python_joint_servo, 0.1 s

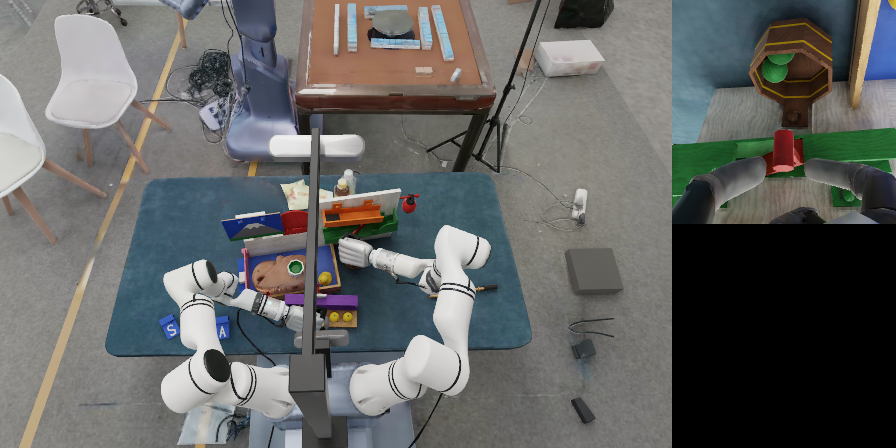R joints 74 -74 -20 -89 -82 60 -61, 452 -106 165, 65 -12 -75, 7 99 -10, 26, tips 2 97 122, -13 120 150, -15 79 83, -30 81 74, -49 81 77. L joints -68 -96 22 -62 130 72 49, 260 20 73, 39 -31 -87, -63 -78 -1, 41, tips 6 89 127, 26 126 147, 27 71 84, 38 80 72, 51 86 60. Camera -151 -24 1290, 52 -2 -85, -4 -100 0
right.servo_j([1.296, -1.288, -0.343, -1.551, -1.433, 1.039, -1.061])
right.gripper.move(0.026)
right.move_thumb(0.002, 0.097, 0.122)
right.move_index(-0.013, 0.120, 0.150)
right.move_middle(-0.015, 0.079, 0.083)
right.move_ring(-0.030, 0.081, 0.074)
right.move_little(-0.049, 0.081, 0.077)
left.servo_j([-1.192, -1.682, 0.375, -1.076, 2.261, 1.260, 0.850])
left.gripper.move(0.041)
left.move_thumb(0.006, 0.089, 0.127)
left.move_index(0.026, 0.126, 0.147)
left.move_middle(0.027, 0.071, 0.084)
left.move_ring(0.038, 0.080, 0.072)
left.move_little(0.051, 0.086, 0.060)

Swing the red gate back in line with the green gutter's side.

right.servo_j([1.290, -1.314, -0.346, -1.506, -1.443, 1.038, -1.038])
left.move_thumb(0.005, 0.090, 0.126)
